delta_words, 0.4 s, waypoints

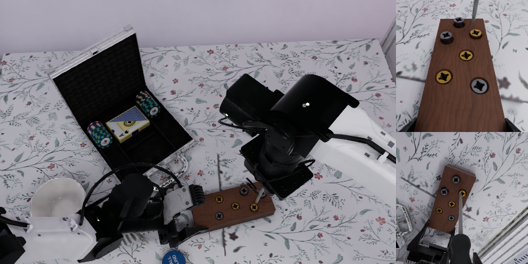R 106 602 244, -3 100 5, 58 6 -81, 23. L -18 775 241, 84 49 21, 24 0 -97, 72. Camera 811, -2 87 50, 100 2 0

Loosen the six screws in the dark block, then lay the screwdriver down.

R left 3 down 1 near 1 tipnear 1 cw 3 tipleft 1 close 23 L right 0 tipaway 0 close 41
